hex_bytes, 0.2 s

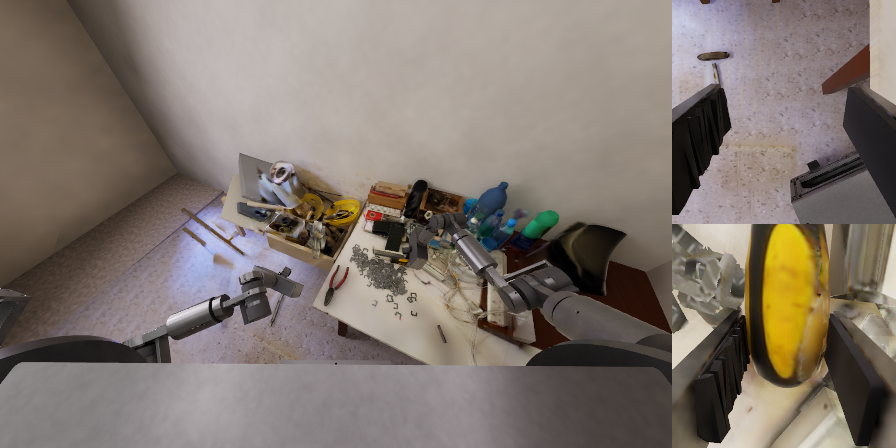R 336 934 553, -12 99 3, 18 -1 98, 33. L -178 838 399, 18 91 38, 90 0 -43, 51. Base. Camera 952, 0 77 64, 100 0 0

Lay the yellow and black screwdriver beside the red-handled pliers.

8087F27C08087FB800FFF80080080080080080079C800800800
